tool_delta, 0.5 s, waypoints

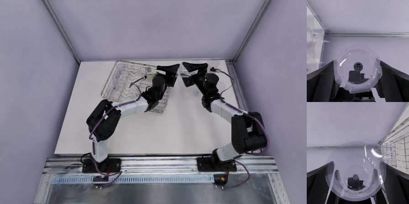R 154 688 609, -39 3 92, -1 100 -4, 82. L 108 686 599, 37 2 93, 3 -100 1, 72. Camera 948, -1 86 51, 100 2 0

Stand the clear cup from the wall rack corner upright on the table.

R522520513494502472480 L521493451505499504513
